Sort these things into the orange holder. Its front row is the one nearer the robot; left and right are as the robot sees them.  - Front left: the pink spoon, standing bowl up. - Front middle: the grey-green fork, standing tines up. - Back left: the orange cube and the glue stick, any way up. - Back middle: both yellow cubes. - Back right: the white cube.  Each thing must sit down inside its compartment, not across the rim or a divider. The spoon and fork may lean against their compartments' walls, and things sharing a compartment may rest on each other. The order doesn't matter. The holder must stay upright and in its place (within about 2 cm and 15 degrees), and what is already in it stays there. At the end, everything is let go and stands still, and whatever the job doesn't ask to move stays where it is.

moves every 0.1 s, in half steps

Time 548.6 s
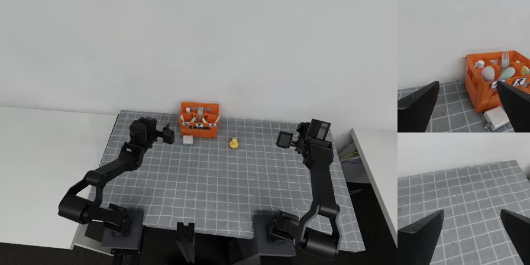C555 R606690371521572566596499471066 L461693395531529590595495469066

L458478466482486509500
L479488485492494504500
L494496494
hold
hold
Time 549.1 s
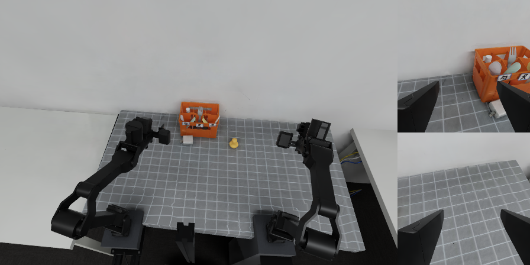C555 R606690371521572566596499471066 L457691392526535590596496473066

hold
hold
hold
hold
hold
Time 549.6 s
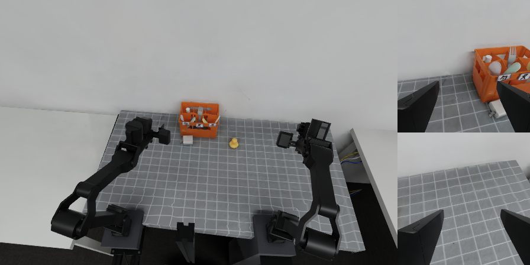C555 R606690371521572566596499471066 L457691392527535590596497473066

hold
hold
hold
hold
hold
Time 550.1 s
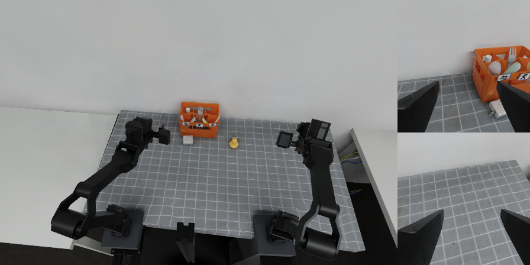C555 R606690371521572566596499471066 L457691392527535590596497473066

done
